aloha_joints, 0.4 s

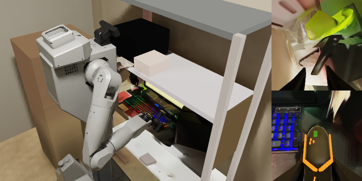R joints 35 -19 2 128 -26 -45 -17, 374 -256 70, 70 1 -71, 1 -100 0, 40. L joints 6 -5 15 -99 -81 51 77, 569 308 62, 38 0 -92, -35 -93 -14, 33. Camera -569 -1244 1307, 49 67 -56, 81 -59 0
[0.102, -0.087, 0.267, -1.736, -1.408, 0.895, 1.350, 0.37, 0.609, -0.335, 0.032, 2.229, -0.461, -0.789, -0.300, 0.45]

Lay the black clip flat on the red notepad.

[0.153, -0.094, 0.264, -1.667, -1.501, 0.853, 1.436, 0.38, 0.605, -0.331, 0.037, 2.230, -0.458, -0.791, -0.304, 0.37]
